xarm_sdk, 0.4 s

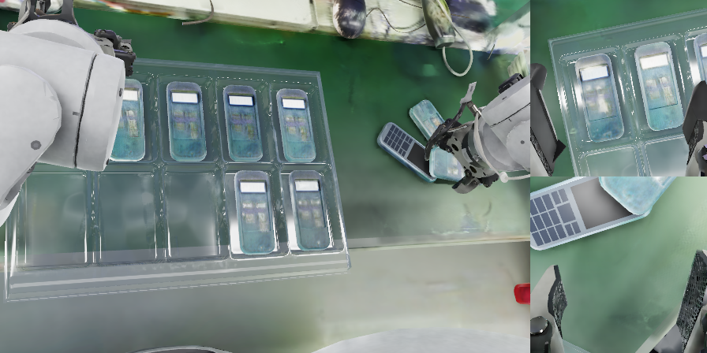R 367 -356 103, 19 -32 -93, -83 -56 2, 73. L 464 182 206, 67 -12 -73, -18 -98 0, 77. Camera 146 190 704, 29 -35 -89, -11 -94 33
right.set_servo_cartesian([367.0, -356.4, 102.9, 178.8, -21.9, -55.5])
right.set_gripper_position(514)
left.set_servo_cartesian([463.9, 182.4, 206.2, 179.8, -42.9, -10.1])
left.set_gripper_position(539)

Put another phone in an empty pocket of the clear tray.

right.set_servo_cartesian([376.6, -409.1, 99.3, 179.0, -24.9, -65.7])
right.set_gripper_position(522)
left.set_servo_cartesian([463.8, 182.3, 206.3, 179.9, -42.9, -10.2])
left.set_gripper_position(534)
